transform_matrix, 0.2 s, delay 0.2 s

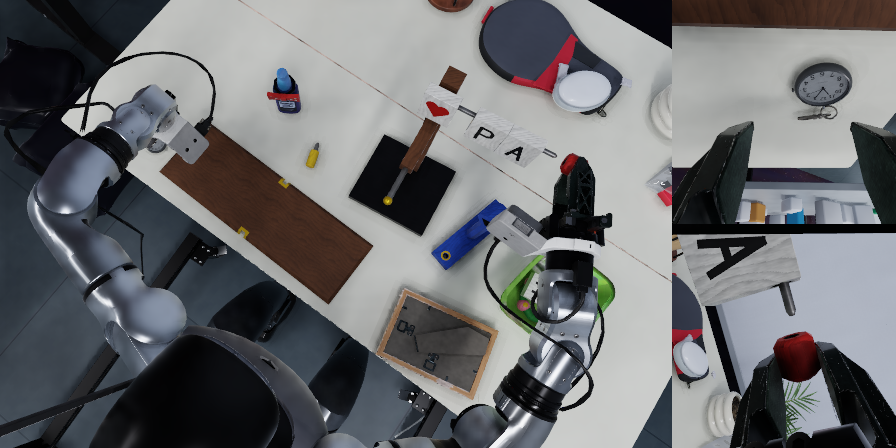R 455 -163 301, 90 44 0, 0 1 100, 24. L 231 420 52, -2 39 -92, -100 -1 1, 54. Camera 137 -44 833, 18 13 -98, 59 -81 0
right matrix: -0.445 0.002 0.896 0.455 0.896 0.005 0.445 -0.163 -0.004 1.000 -0.004 0.301; gripper: 0.024
left matrix: 0.004 -1.000 -0.018 0.231 -0.919 -0.011 0.394 0.420 -0.394 0.015 -0.919 0.052; gripper: 0.054

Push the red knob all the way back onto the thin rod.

right matrix: -0.447 0.001 0.895 0.454 0.895 -0.001 0.447 -0.162 0.001 1.000 0.000 0.304; gripper: 0.000
left matrix: 0.004 -1.000 -0.018 0.231 -0.919 -0.010 0.394 0.420 -0.394 0.015 -0.919 0.052; gripper: 0.055
